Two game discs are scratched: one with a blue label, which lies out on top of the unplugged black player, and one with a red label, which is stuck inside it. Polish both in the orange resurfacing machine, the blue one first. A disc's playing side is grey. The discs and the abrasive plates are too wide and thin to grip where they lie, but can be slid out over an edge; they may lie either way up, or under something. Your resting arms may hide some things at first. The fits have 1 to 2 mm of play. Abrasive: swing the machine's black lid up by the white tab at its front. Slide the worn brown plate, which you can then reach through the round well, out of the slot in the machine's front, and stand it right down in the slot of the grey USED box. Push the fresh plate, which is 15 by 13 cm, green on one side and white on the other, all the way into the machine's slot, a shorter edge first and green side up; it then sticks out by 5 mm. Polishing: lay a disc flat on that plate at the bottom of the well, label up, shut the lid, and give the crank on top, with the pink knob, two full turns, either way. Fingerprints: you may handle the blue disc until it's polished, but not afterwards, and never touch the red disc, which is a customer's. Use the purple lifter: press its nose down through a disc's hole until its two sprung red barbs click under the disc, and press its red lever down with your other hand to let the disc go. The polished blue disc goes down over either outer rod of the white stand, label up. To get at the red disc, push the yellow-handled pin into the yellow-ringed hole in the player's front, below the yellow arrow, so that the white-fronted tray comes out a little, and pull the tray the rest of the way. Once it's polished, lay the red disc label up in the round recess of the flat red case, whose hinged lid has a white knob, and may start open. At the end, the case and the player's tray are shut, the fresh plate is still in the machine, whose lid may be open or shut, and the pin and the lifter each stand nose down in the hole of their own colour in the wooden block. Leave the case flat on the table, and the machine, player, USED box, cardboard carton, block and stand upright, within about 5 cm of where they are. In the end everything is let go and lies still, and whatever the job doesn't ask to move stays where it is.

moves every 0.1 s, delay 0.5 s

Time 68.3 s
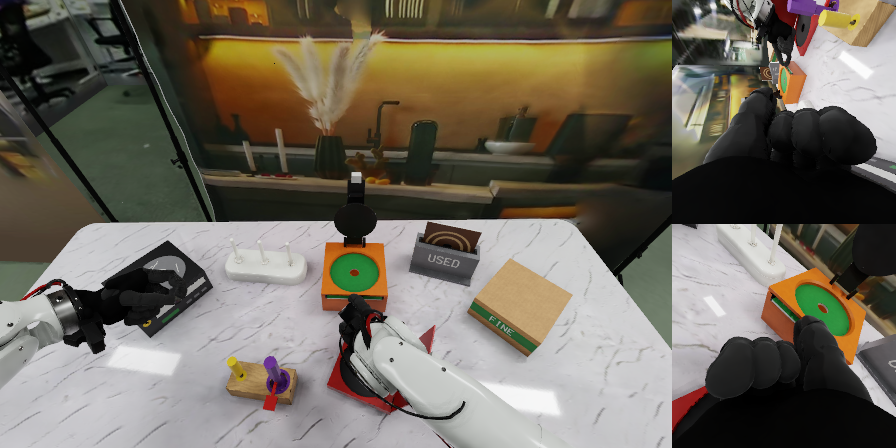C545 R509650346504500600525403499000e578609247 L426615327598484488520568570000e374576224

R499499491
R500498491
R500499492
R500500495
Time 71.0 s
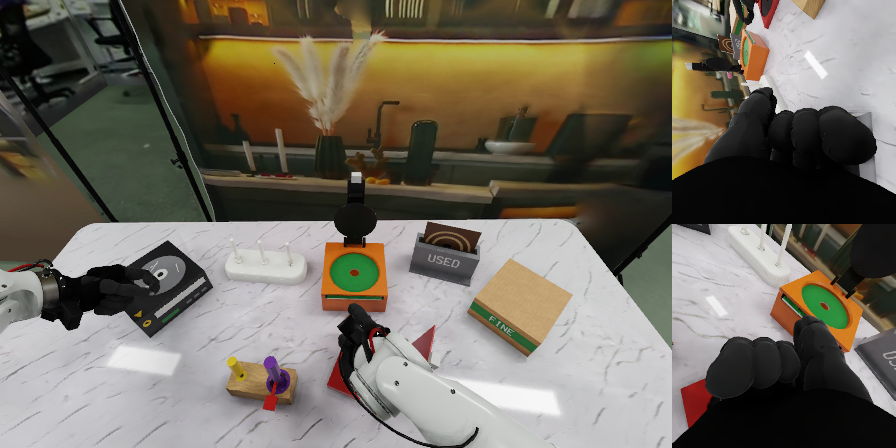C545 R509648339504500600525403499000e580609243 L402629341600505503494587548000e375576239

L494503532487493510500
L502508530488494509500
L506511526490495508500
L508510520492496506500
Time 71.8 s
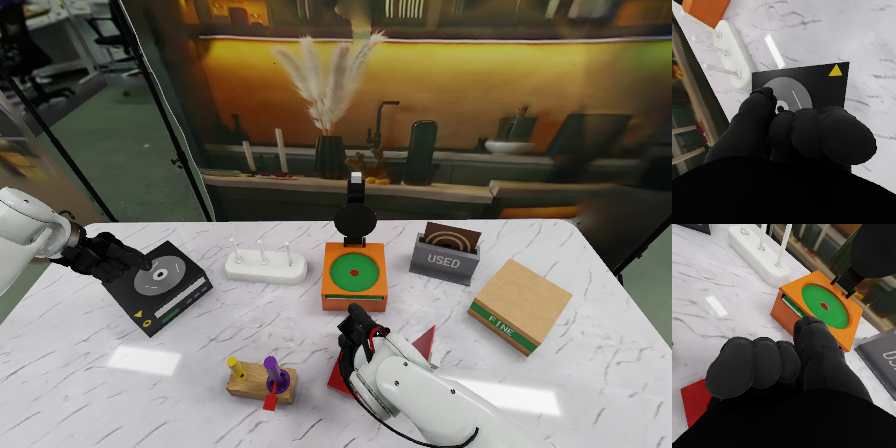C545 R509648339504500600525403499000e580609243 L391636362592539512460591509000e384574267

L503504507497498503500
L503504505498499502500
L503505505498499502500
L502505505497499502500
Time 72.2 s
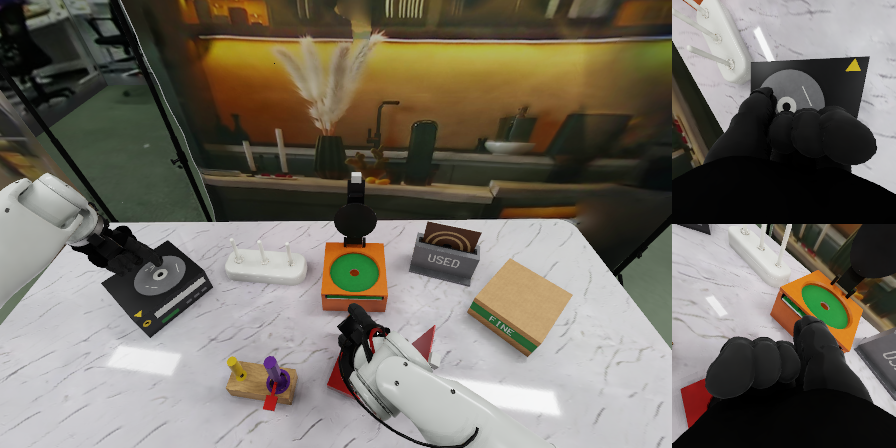C545 R509648339504500600525403499000e580609243 L393639367588545512455589499000e391572276

L502503505498499502500
L501500503
hold
hold
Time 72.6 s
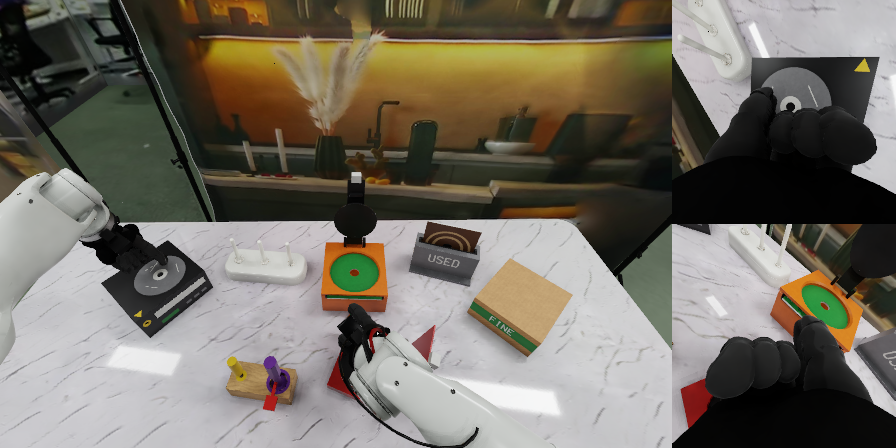C545 R509648339504500600525403499000e580609243 L394641369587549512452587495000e395571281

hold
L500505500
L501510500
L502511499
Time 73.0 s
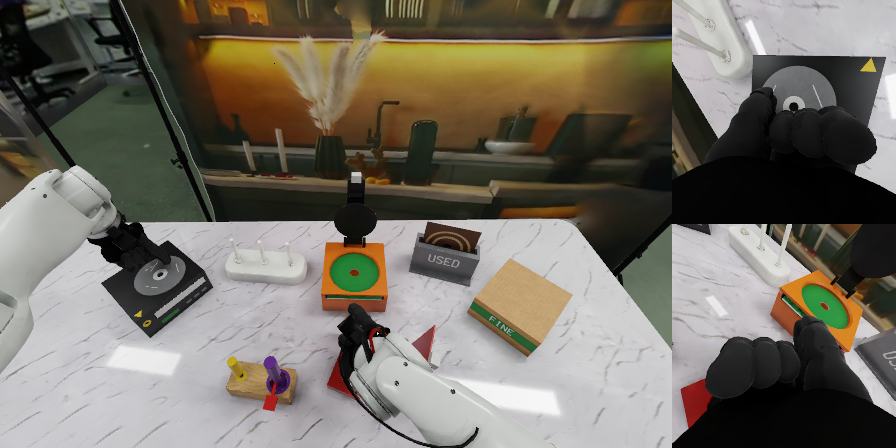C545 R509648339504500600525403499000e580609243 L395642370586550511450587493000e398570284

L501510499
L500508499e508499506
L501505500
L501506500e508498506
L501507499e509499507
L496507490
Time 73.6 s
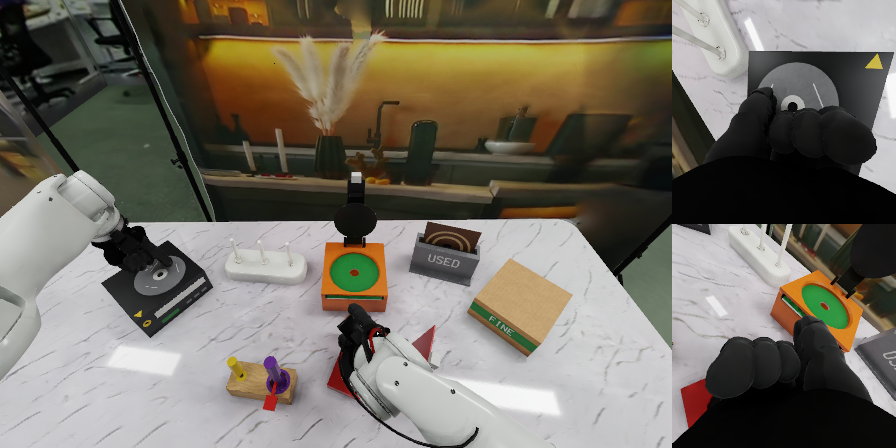C545 R509648339504500600525403499000e580609243 L395646370585551511450586493000e400571285

L490506483e483508483
L485506477e479508480
L482507476
L483507477
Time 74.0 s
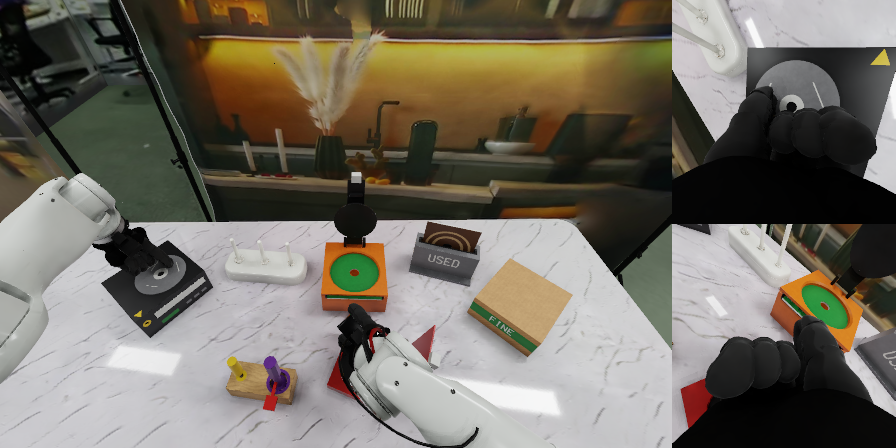C545 R509648339504500600525403499000e580609243 L395646371586550512450587494000e400571284

L483506477
L483506476
L483507476
L483507476
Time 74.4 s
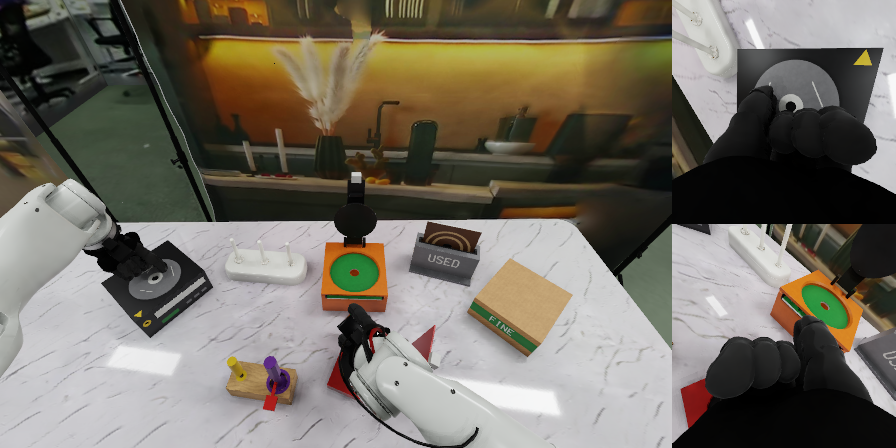C545 R509648339504500600525403499000e580609243 L391646365586549512451587495000e394573278

L483506476
L489506483
L495506491
L493496488
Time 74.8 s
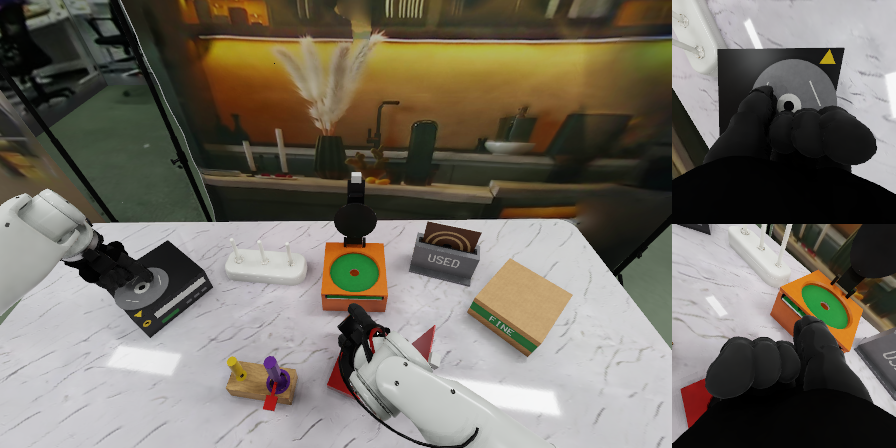C545 R509648339504500600525403499000e580609243 L385646358586549512451587495000e387574270

L487486481498499500500
L482484479500496497514
L483488482502495494507
L479498479503491492507
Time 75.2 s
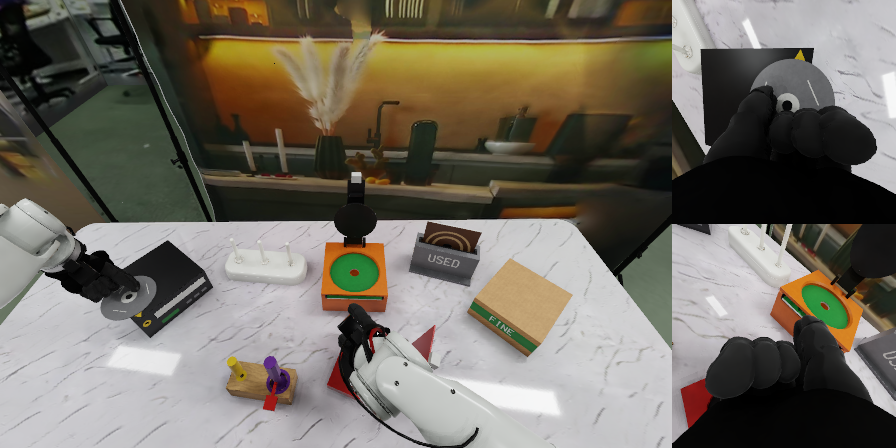C545 R509648339504500600525403499000e580609243 L381646353586550512451587495000e383574264

L477504478504488489500
L476507476504488489507
L475508476504487489507
L475508476504487489510
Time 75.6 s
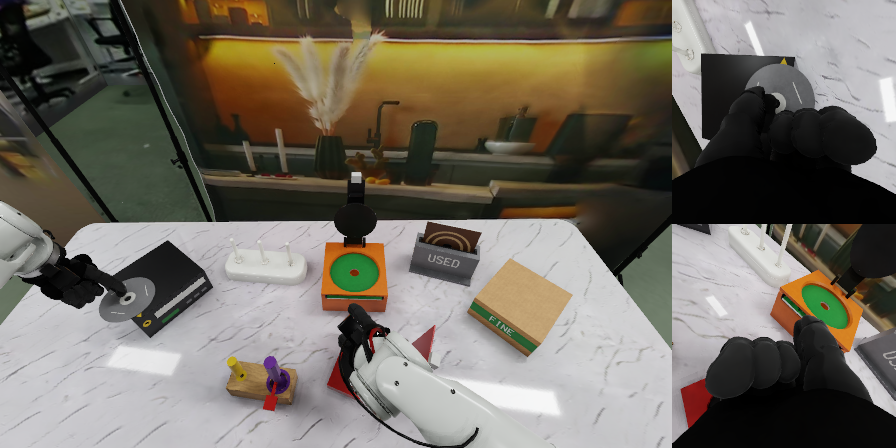C545 R509648339504500600525403499000e580609243 L376641346588546516455589492007e378572257

L476508477503488490507
L484505484502493494500
L487507488502492493507
L488507491504490491507
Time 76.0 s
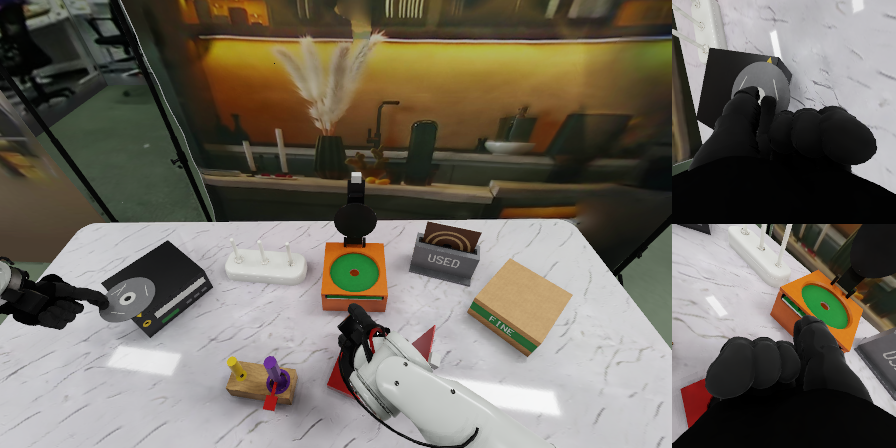C545 R509648339504500600525403499000e580609243 L368642338590528534473596493012e375573248

L490509490502492494500
L497508497501495495500
L501508503502496495500
L503508505502496496500
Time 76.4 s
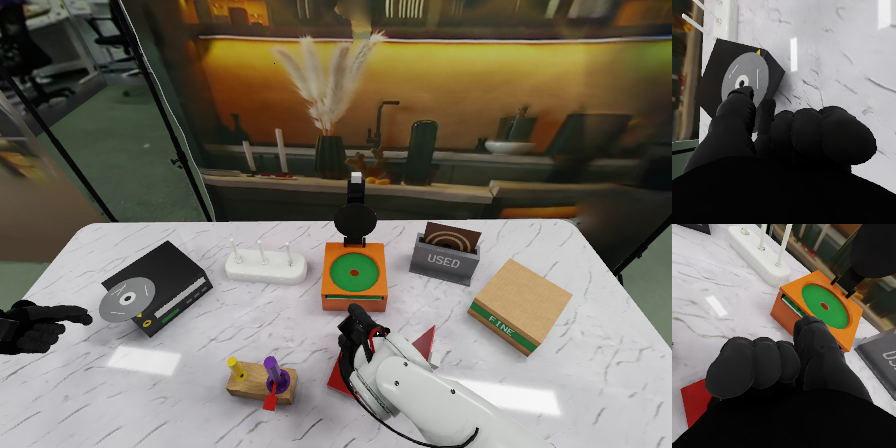C545 R509648339504500600525403499000e580609243 L361644332587515547486599495021e374574242

L502506505501497497500
L502505505501497497500
L502505505502497497500
L502506504502497497500
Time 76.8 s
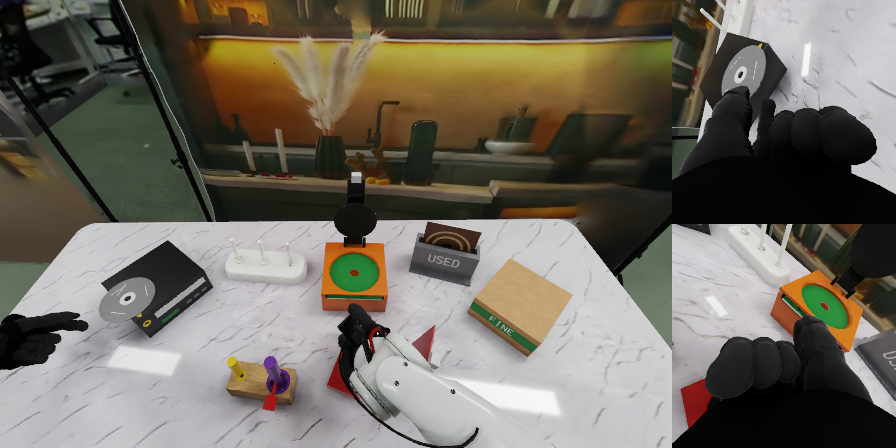C545 R509648339504500600525403499000e580609243 L359648330583506555494600497024e375577241

L501503503501498498500
L501500502
hold
hold
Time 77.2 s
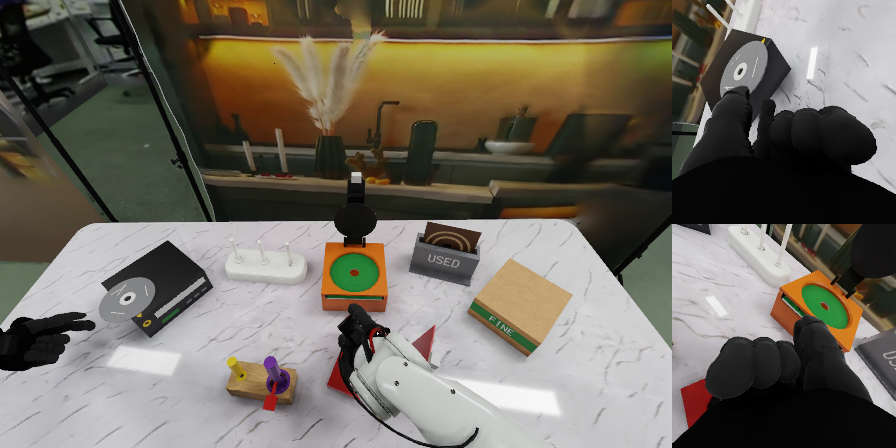C545 R509648339504500600525403499000e580609243 L360651332581502559498600498024e377579243

hold
L505500506
L511500510
L513499512
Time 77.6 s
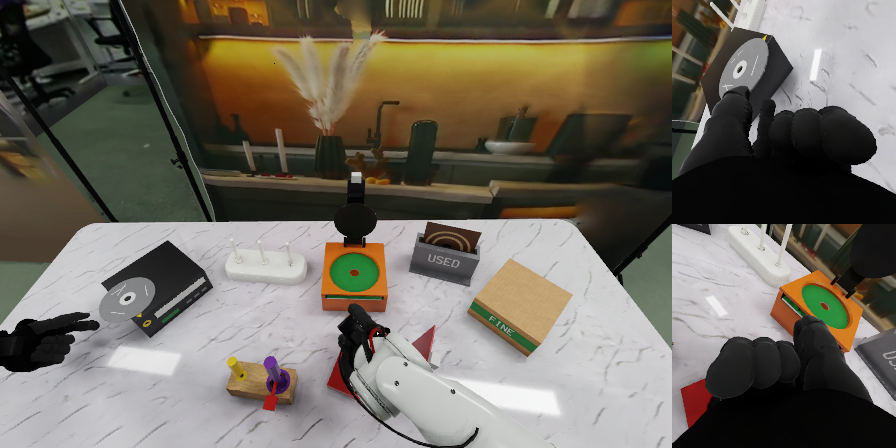C545 R509648339504500600525403499000e580609243 L360651332580500560500600499024e378581244

L511499511
L508500510
L505500506
L504500504
L504500504
L506500506
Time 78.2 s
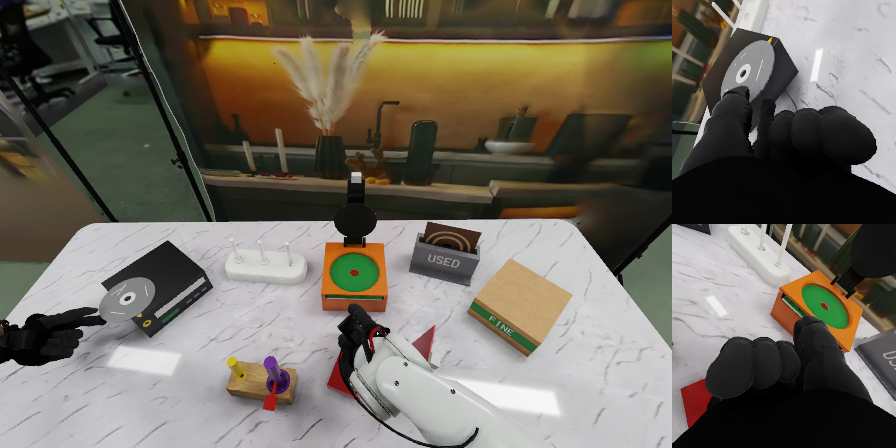C545 R509648339504500600525403499000e580609243 L364651336579500561500600499024e379581244

L506500506
L506500506
L503500503
L502500501
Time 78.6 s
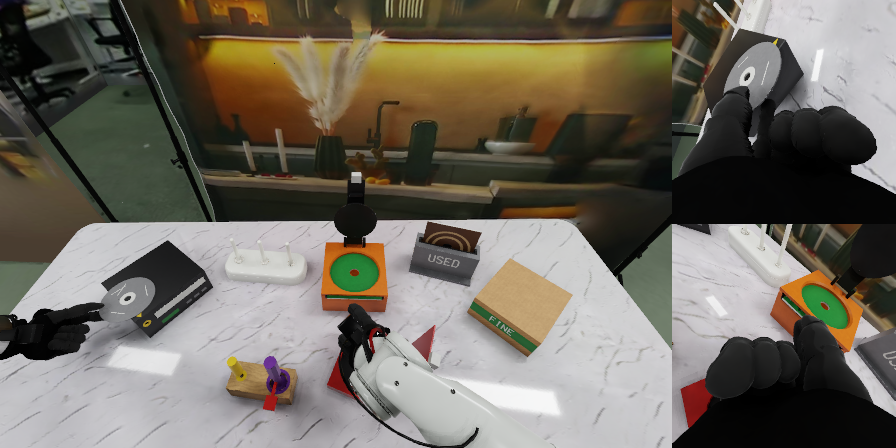C545 R509648339504500600525403499000e580609243 L365651339579500561500600499024e379582246

L501501500500501500488
L501500500500501500488
hold
hold
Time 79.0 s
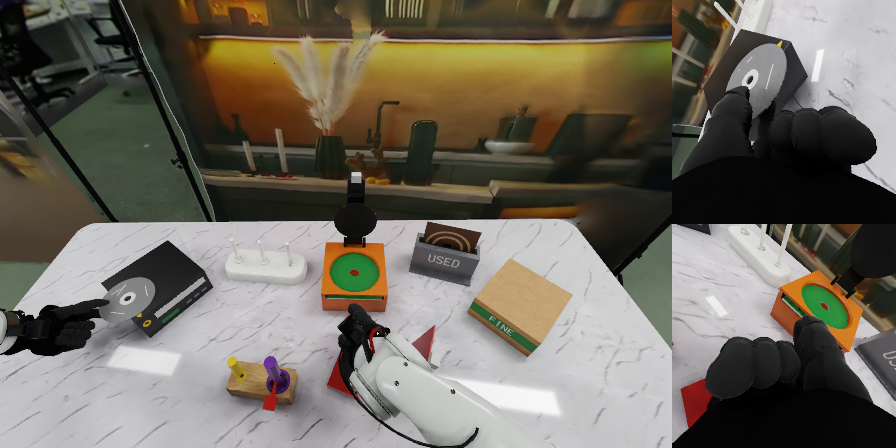C545 R509648339504500600525403499000e580609243 L367651341580500561500600499024e380582246

hold
hold
L500500500500500500487
L500500500500500500487
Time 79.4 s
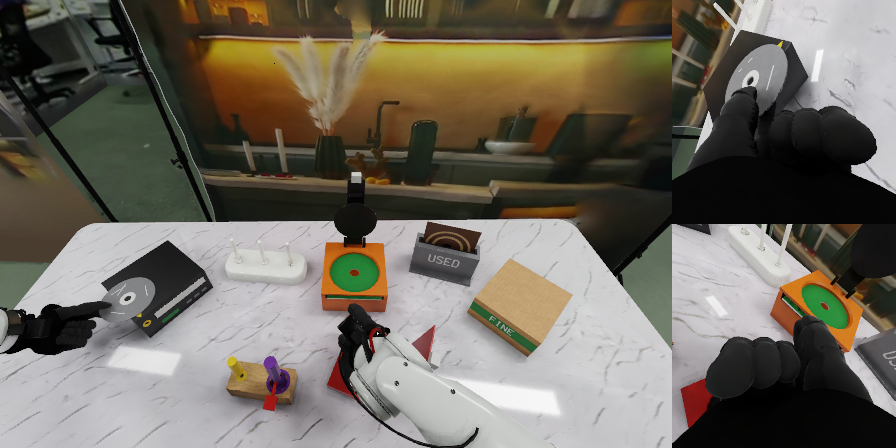C545 R509648339504500600525403499000e580609243 L367651341580500560500600499014e380582247

hold
hold
hold
hold
hold
